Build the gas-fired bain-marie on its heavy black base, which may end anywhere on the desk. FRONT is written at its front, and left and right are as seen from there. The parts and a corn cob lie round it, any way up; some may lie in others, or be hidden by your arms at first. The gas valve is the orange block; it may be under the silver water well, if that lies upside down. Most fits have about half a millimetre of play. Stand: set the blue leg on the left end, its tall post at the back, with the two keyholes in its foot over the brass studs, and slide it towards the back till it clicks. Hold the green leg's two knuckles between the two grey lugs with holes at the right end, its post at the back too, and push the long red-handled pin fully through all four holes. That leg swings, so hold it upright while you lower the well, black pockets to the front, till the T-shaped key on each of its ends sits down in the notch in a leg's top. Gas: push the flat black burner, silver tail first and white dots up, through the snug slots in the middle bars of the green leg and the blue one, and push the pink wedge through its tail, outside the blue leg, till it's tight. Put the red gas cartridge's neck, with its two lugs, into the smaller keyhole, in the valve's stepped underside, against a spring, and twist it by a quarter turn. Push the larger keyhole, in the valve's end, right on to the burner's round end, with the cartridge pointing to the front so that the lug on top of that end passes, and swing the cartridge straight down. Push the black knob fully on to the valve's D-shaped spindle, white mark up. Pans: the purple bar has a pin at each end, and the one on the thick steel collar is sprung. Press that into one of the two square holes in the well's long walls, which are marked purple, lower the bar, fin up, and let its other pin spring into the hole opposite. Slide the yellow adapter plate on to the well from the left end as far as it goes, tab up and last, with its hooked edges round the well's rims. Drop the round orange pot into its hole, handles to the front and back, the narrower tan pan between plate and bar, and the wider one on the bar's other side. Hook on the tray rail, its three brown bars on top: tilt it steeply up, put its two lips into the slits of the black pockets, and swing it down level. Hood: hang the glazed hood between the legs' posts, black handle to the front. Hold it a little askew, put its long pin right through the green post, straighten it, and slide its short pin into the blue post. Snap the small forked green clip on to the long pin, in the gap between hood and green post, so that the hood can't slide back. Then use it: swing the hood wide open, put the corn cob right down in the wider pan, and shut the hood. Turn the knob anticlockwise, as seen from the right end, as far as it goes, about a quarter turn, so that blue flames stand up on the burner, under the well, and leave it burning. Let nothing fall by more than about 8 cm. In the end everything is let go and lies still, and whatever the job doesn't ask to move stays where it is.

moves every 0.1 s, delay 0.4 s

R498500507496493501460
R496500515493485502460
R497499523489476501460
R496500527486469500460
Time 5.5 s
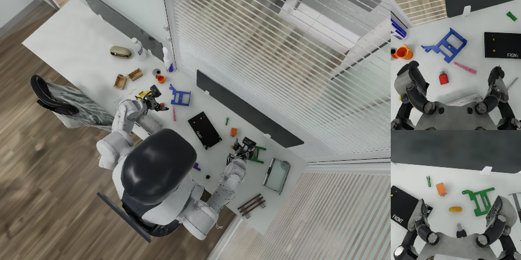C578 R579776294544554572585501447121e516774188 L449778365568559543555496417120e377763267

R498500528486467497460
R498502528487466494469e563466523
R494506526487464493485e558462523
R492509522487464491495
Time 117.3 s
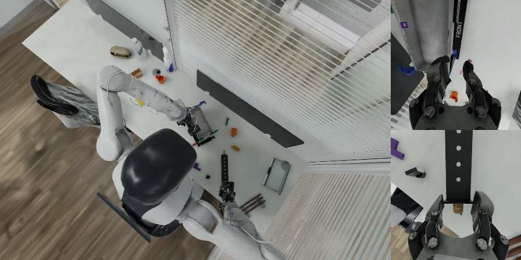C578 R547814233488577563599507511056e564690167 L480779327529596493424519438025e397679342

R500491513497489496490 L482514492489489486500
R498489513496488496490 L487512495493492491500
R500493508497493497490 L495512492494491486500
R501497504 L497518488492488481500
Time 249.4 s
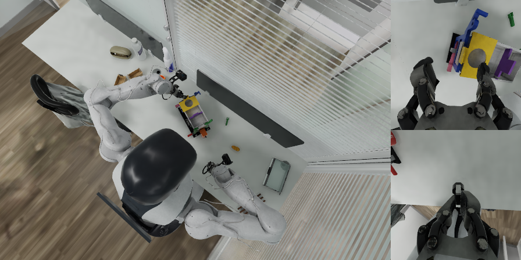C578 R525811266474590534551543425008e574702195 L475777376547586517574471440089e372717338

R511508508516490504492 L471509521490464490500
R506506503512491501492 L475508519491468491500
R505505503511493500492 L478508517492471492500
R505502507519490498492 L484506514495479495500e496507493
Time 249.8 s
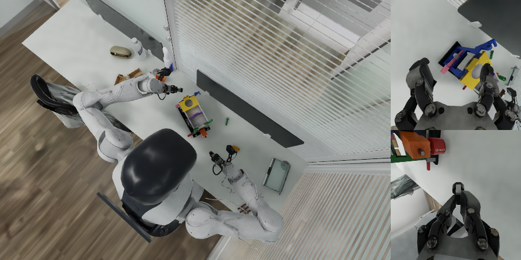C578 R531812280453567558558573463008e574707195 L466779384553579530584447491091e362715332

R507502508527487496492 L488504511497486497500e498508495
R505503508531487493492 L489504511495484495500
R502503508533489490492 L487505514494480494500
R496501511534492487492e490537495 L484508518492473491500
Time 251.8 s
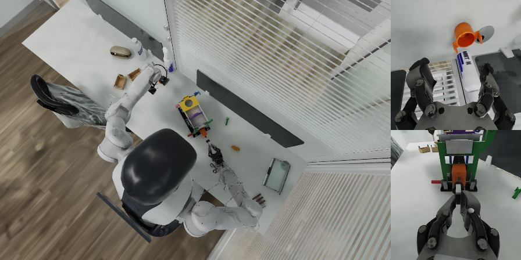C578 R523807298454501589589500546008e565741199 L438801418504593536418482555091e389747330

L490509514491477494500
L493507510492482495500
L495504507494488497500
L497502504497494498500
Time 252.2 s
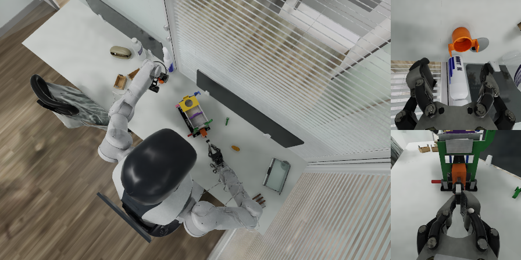C578 R523807298454502589589500546008e565741199 L435804422501596529406491533091e396744334

L497500502
L497500500
L497500500
L497500500
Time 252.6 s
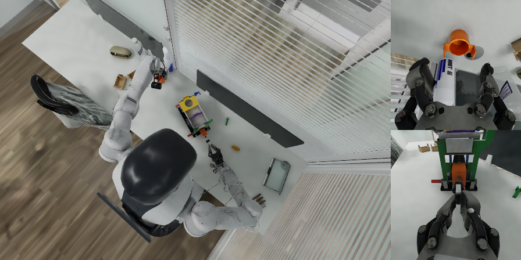C578 R523808297454502589589500546008e565741199 L434806425502598521401499516091e402742338

L497500500
L497500500
L497500500
L497500500
L498500500
L498501500
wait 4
R499500502
R498499504
R497499506501500499492
R497498507
R498499507
R498499506501500499492
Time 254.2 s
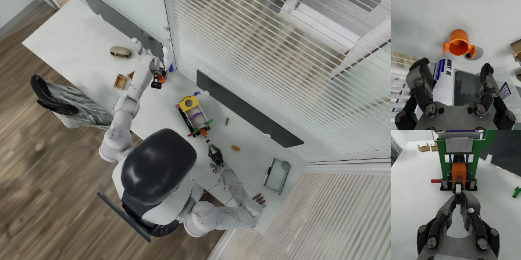C578 R523808298454503589589500546008e565741199 L434806425502598521401499515091e402741338

R499499504
hold
hold
hold
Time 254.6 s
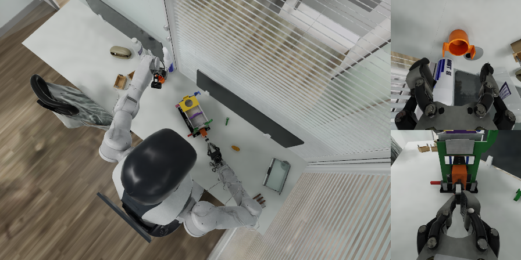C578 R522807300455502589589499546008e565741200 L434806425502598521401499515091e402741338

R502500501
R502500501
hold
hold
hold
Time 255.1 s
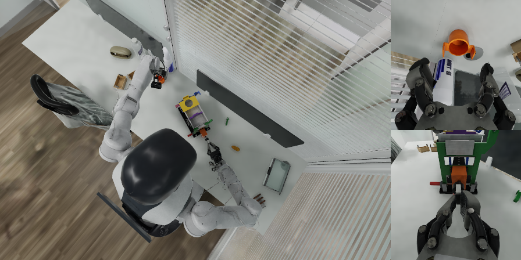C578 R522807301455502589589498545008e565742201 L434806425502598521401499515091e402741338

hold
R499499503
R498499505
R498500504
R498500504
R498500505
R498500504
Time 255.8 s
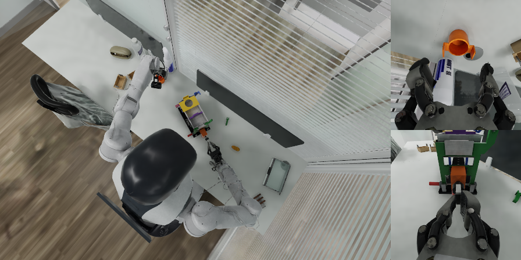C578 R521807302454502589589498546008e565742201 L434806425502598521401499515091e402741338

R498500505
R498500506
R498500504
R499500504
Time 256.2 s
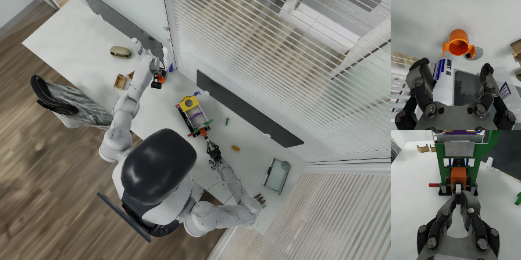C578 R520807303454502589589498546008e564742202 L434806425502598521401499515091e402741338

R498499506
R498499505
R499500503
R500500500
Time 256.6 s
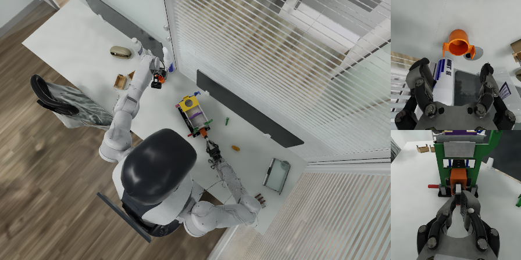C578 R520807305454502589589498546008e564743203 L434806425502598521401499515091e402741338

hold
hold
hold
R500501499
R500501498
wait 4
L497508500500499501500
L495515500
L497513498
L500512498
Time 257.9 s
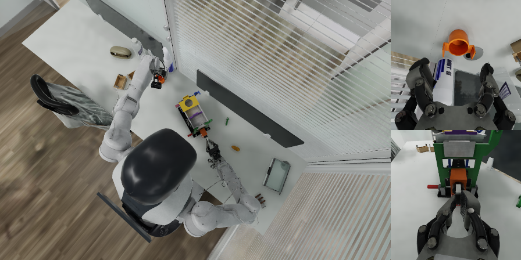C578 R520807305454502589589498546008e564743204 L434806425502598521401499515091e402741338

L502512500499500500500
L502512500
L502508501
L502506500
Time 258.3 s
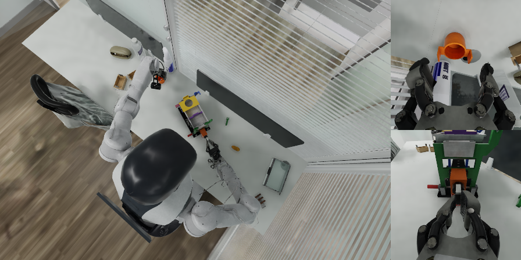C578 R520807305455502589589498545008e564743204 L431811426501598521401498514091e403741338

L503506500
L503506500
L503506500
L503506501
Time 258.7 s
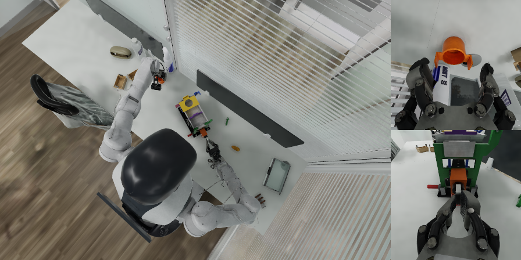C578 R520807305455502589589498545008e564743204 L431814426501598520401498514091e405741338

L503504500
L502501499500500500460
L502500499500500500460
L502501499500500500460
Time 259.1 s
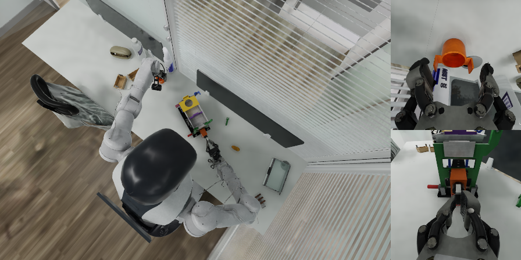C578 R520807305455502589589498545008e564743204 L431817426501598520401498514091e406741338

L502501499500500500460
L502501499500500500460
L501501499500500500460
L502501499
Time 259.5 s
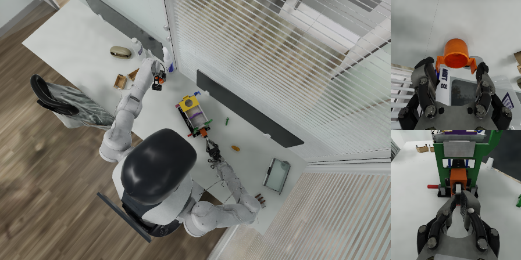C578 R520807305455502589589498545008e564743204 L432817426501598521401498514076e407741339

L502501499
L501501499
L502501499
L502501499
L501501499
L502501499
L502501499
L501501499
L502501499
L502501499
L501501499
L502501499
L502501499
L501501499
L502501499
L502501499
L501501499
L502501499
L502501499
L501501499
L502501499
L502501499
L501501499
L502501499
R500500500499499500518 L502488499
R500500500499499500518 L502475499
R500500501500500500514 L501470499503504501490
L502472497506508502490
R506498489 L502482490511517506490
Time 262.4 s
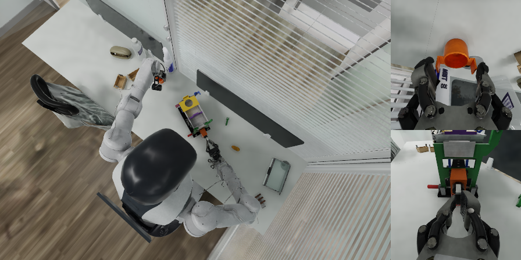C578 R519807305454502589589499546011e564743204 L432816426501598520401498514076e405741338

R513495477 L503488487515524508490
R519491480500500498500 L503493481517530511490
R519487490500500496500 L503492478519533513490
R523480503501500492500 L504492475517535515490
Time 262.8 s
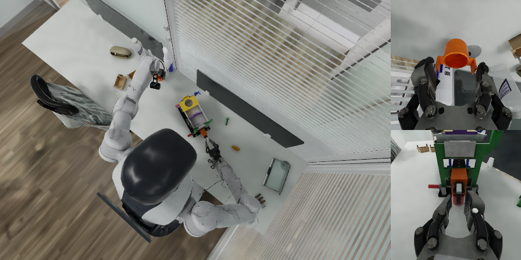C578 R520807303454502589589499546025e565741202 L433804425500596529404492526076e396743335

R527478511501499489500 L504492474515535516490
R526477514501500490500 L505491476516535514490
R523480513501500491500 L505491475516536513490
R518483510501499493500 L504491475516536513490
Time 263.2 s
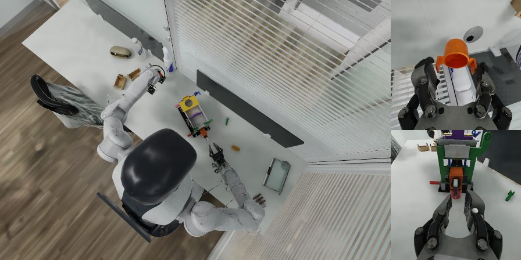C578 R527803298454505589588493546025e567736196 L434800418503585553428465560076e378744326

R517485510501500493500e502493493 L505491476517535512490
R518484511500500492500e502493493 L506490477517534512490
R521482511500500492500 L507490476517534512490
R520483510501500493500 L509487477518534513490
